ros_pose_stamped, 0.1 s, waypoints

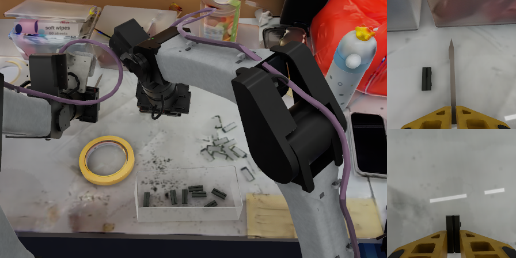R 390 31 63, 38 -7 -92, -13 -99 2, 9. L 432 204 48, 75 -14 -65, -18 -98 0, 3. Camera -119 -1 707, 58 -2 -82, -2 -100 2
right_pose: {position: {x: 0.3901, y: 0.0312, z: 0.0629}, orientation: {x: 0.979, y: -0.063, z: 0.194, w: 0.024}}
right_gripper: {position: 0.0094}
left_pose: {position: {x: 0.4317, y: 0.2039, z: 0.0475}, orientation: {x: 0.904, y: -0.082, z: 0.418, w: 0.039}}
left_gripper: {position: 0.0032}

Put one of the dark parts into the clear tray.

right_pose: {position: {x: 0.3288, y: 0.0368, z: 0.0834}, orientation: {x: 0.981, y: -0.058, z: 0.185, w: -0.013}}
right_gripper: {position: 0.0000}
left_pose: {position: {x: 0.4369, y: 0.1842, z: 0.0261}, orientation: {x: 0.886, y: -0.067, z: 0.457, w: 0.038}}
left_gripper: {position: 0.0000}
